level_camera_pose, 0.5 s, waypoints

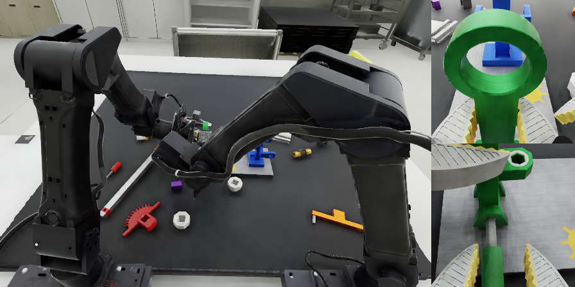R -8 469 456, 8 62 78, 100 -2 -8, 28. L -16 431 515, 97 26 1, 1 2 -100, 22. Camera 522, 2 65 76, 100 -4 0
R498617364508562578600498492028 L496608379597526501501502400022

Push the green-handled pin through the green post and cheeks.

R497620355503570572600498498028 L496608379597526501501502400020
